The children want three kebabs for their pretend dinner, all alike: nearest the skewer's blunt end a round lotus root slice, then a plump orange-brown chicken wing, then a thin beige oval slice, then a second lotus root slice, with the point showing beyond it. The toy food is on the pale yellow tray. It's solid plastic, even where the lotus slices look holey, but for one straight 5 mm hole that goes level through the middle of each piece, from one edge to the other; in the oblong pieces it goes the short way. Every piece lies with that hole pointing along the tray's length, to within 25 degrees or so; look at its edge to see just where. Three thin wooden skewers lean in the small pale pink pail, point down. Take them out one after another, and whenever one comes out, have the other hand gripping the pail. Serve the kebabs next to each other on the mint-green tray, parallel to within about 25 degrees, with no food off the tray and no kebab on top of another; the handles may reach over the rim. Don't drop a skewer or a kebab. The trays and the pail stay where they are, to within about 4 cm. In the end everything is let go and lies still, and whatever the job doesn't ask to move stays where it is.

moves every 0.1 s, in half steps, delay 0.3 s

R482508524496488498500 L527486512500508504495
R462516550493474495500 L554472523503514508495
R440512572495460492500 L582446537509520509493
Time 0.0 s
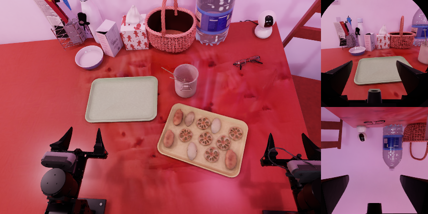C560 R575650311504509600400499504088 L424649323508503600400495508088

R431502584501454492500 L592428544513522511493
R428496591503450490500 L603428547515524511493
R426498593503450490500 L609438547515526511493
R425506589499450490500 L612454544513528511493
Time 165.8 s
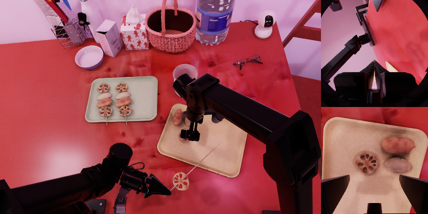C560 R508678334489599503525500597085 L490669275589531467517409462002

R494500501
R496500500
R496500500
hold
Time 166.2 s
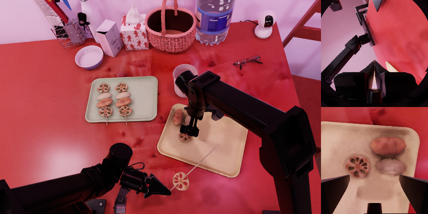C560 R509680338487599504530500595085 L490669275589531467517409462002

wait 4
R481506518
R463510533
R453518540
R455522538
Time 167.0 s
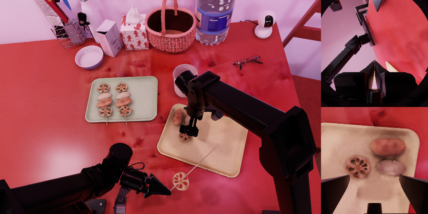C560 R508680339486599504530500595085 L490669275589531467517409462002

R474536520
R494548505
R502542502
R502532502
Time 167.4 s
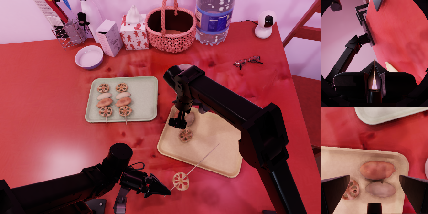C560 R499684346486599505529500596085 L490669275589531467517409462002

R502516502
R502508502
R504504502
R504504500
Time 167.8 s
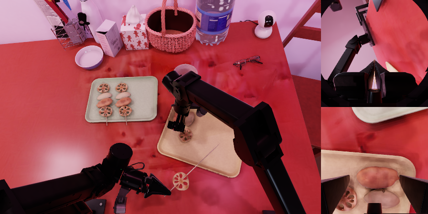C560 R498690347486599504529501596085 L490669275589531467517409462002

R504504500
R504504500
R504502500
hold
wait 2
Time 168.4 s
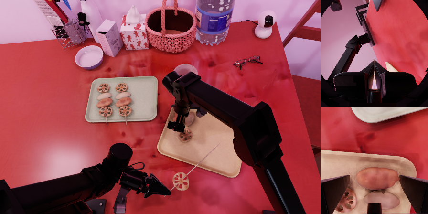C560 R498691347486599504529501596085 L490669275589531467517409462002

hold
R500500500502498500495
R500500502502498500495
R500498502502500500493
R498498500500500500493
R498498500500500500493
R498498500500498500493
R500500498500498500493
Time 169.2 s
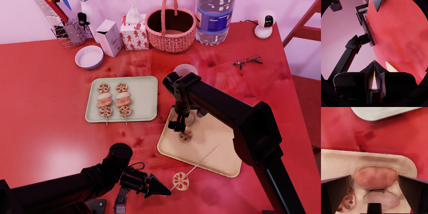C560 R499691347487599504530500596078 L490669275589531467517409462002

R500500498500500500493
R500500500500500500495
R500500500500500500495
R502474498500498500506
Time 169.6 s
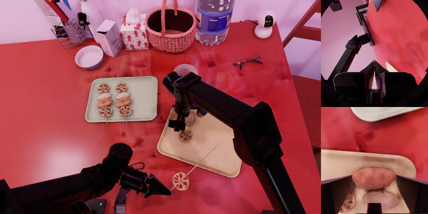C560 R498691347487599504530500596073 L490669275589531467517409462002

R504448498
R531434485500478496500
R556432473501458494500
R583444461501442490500
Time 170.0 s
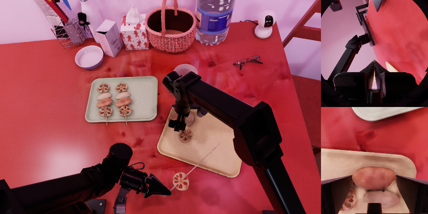C560 R499689346487599503529500596073 L490669275589531467517409462002

R592454456501434488500
R594456454501428488500
R592456454503426488500
R590456448503426488500
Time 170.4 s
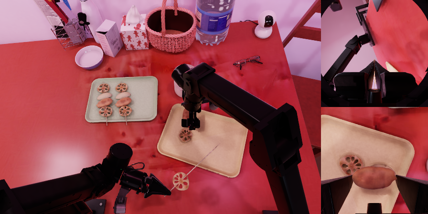C560 R509677341490600501503500600073 L490669275589531467517409462002

R585458444503426488500
R576462431501428490500
R569464422501430490500
R538476430503448492500
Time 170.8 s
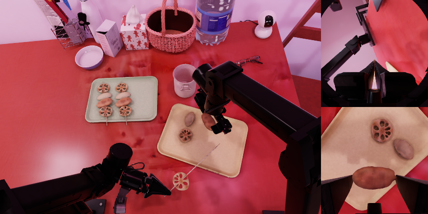C560 R527669331497600498459501591073 L490669275589531467517409462002

R511486447503466494500
R498496476502482498500
R498496496502494500500
R500496504
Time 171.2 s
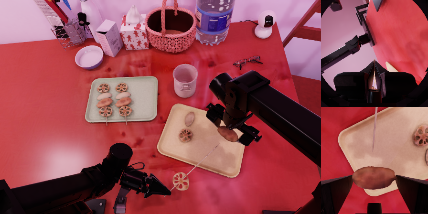C560 R537664317503600498429504570073 L490669275589531467517409462002

R502496504
R502496504
R500496504
R500496504
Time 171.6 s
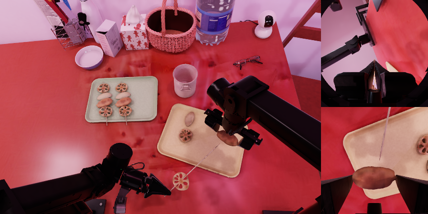C560 R537664315504600498425504566073 L490669275589531467517409462002

R500496502
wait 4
R492500499493506509500
R484500495483512518500
R487502491485510515500
R493504491491504507500
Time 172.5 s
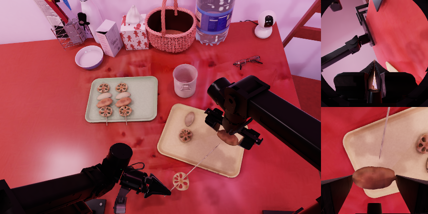C560 R537663315503600498425504566073 L490669275589531467517409462002

R493504491
R491504489
R491504491
R495504492
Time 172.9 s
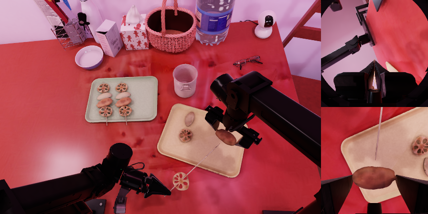C560 R535663315497600493428502570073 L490669275589531467517409462002

R497504494
R497504494
R497504494
R497504494
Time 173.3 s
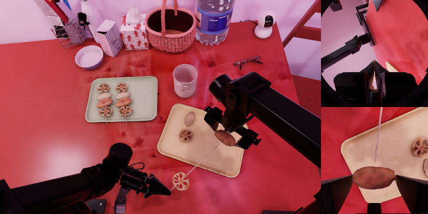C560 R534663314497600493428502570073 L490669275589531467517409462002

R498502496
R498502496
hold
hold
hold
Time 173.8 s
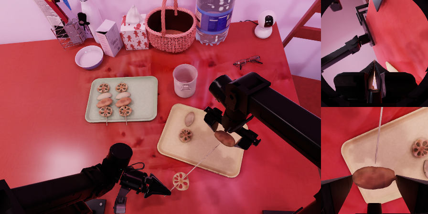C560 R534663314496600492428503570073 L490669275589531467517409462002

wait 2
R498500498
R498500496
R498500496
hold
R498498498
R498500498
R496500498
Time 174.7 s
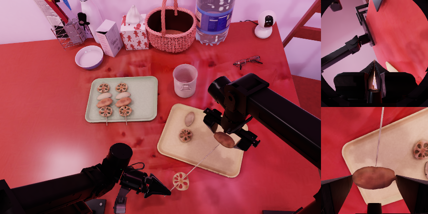C560 R534663313496600491428503570073 L490669275589531467517409462002

R496498500
R496498500
R496498498
R494498499
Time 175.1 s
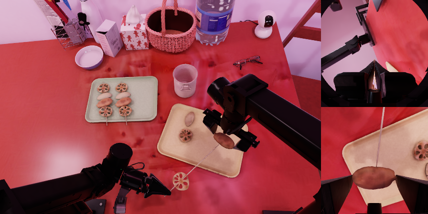C560 R533664312497600491428504570073 L490669275589531467517409462002

R490498497
R487500493
R492498497
R496498500
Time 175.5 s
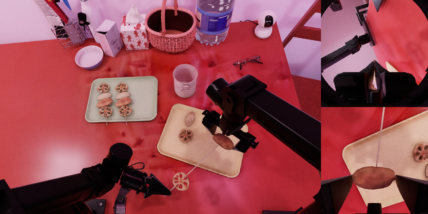C560 R533664312497600491428504570073 L490669275589531467517409462002

R498496502
R498496502
R498496502
R498498502
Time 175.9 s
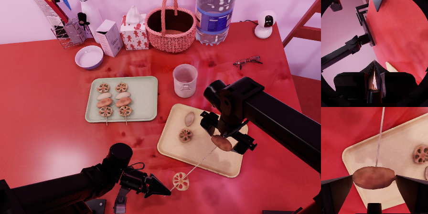C560 R531664311497600491428504570073 L490669275589531467517409462001

hold
hold
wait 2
R479502484
R457506466
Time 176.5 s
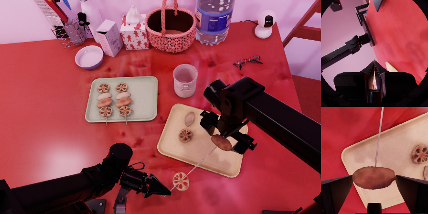C560 R531664311496600492428503570073 L490669275589531467517409462001

R437510449
R429512442
R424512440
R422512441
R433512448
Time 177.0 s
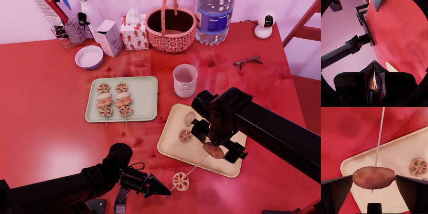C560 R523665304497600492428503569073 L490669275589531467517409461002

R444512457
R470506477
R489502493
hold
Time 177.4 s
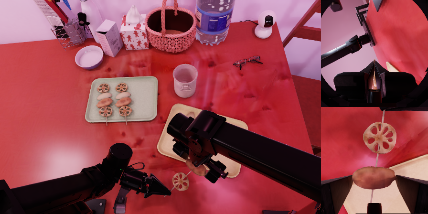C560 R509667292496600492427503569073 L490669275589530467516409461001

hold
hold
R500502502498500500514
R500500502500500500511
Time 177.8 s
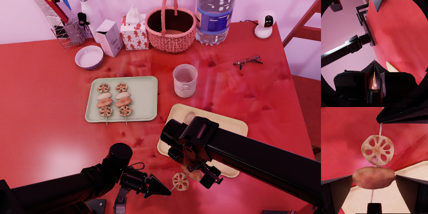C560 R506667290496600492428503570073 L490669275589530467516409461001

R500500500500500500506
hold
hold
hold
